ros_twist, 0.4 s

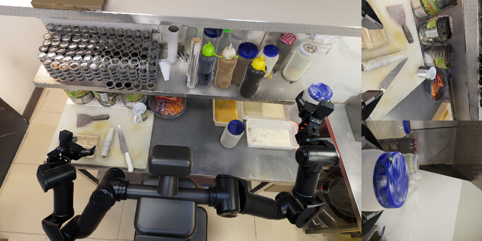R 434 -599 502, 93 -37 -1, -37 -93 -1, 98. L 254 439 225, 74 -30 -60, -36 -93 2, 107. Camera -165 -45 1275, 49 2 -87, 7 -100 2

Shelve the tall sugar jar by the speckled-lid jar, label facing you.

right_twist: {linear: {x: 0.013, y: -0.004, z: 0.028}, angular: {x: 0.01, y: 0.02, z: -0.07}}
right_gripper: {position: 0.082}
left_twist: {linear: {x: 0.000, y: 0.000, z: 0.000}, angular: {x: 0.00, y: 0.00, z: 0.00}}
left_gripper: {position: 0.107}
